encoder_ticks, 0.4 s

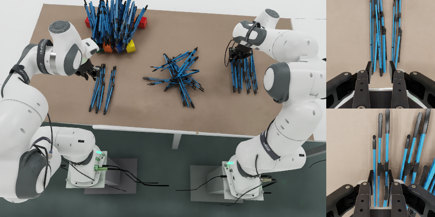R joints 0 17 -1 -117 17 130 -15, 575 -354 21, -4 23 -97, 7 -97 -23, 25. L joints -5 -43 -6 -155 -5 113 -3, 321 371 171, 0 0 -100, -1 -100 0, 34. Camera -188 -4 1097, 38 2 -93, 7 -100 0
2048,2240,2039,712,2237,3531,1880,25,1992,1559,1984,281,1997,3338,2013,34

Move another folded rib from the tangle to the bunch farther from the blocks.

2046,2230,2040,715,2235,3517,1884,45,1992,1559,1984,281,1997,3338,2013,33
